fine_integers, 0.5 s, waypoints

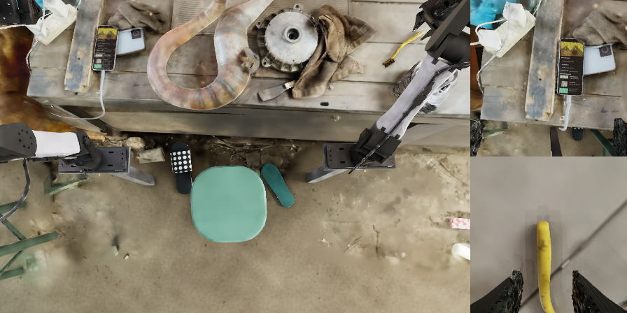R 387 -616 35, -6 8 -100, -85 -52 2, 37. L 276 447 313, 49 1 -87, 2 -100 0, 94. Camera -168 -30 904, 19 0 -98, -1 -100 -1
38717,-61623,3493,-27047,15241,1453,3707,27589,44715,31292,-30380,-307,-7896,9400

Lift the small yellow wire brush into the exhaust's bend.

39326,-62304,1623,-27103,15102,1053,3628,27587,44714,31295,-30381,-306,-7898,9400
